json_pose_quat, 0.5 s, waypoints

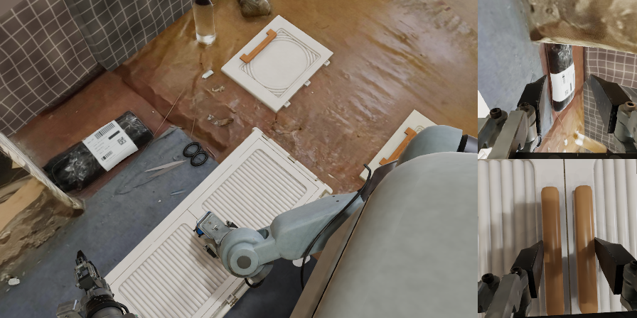R 308 -122 83, 36 -15 -92, -22 -97 7, 46. L 508 91 232, 76 -36 -55, 49 -23 84, 39. Camera 137 52 1204, 19 -32 -93, -87 -50 0
{"right": {"position": [0.308, -0.122, 0.083], "rotation": [0.057, 0.975, -0.103, 0.190], "gripper": 0.046}, "left": {"position": [0.508, 0.091, 0.232], "rotation": [0.402, 0.744, 0.470, 0.254], "gripper": 0.039}}

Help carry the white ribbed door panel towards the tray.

{"right": {"position": [0.306, -0.121, 0.063], "rotation": [0.056, 0.975, -0.102, 0.190], "gripper": 0.002}, "left": {"position": [0.509, 0.091, 0.232], "gripper": 0.040}}
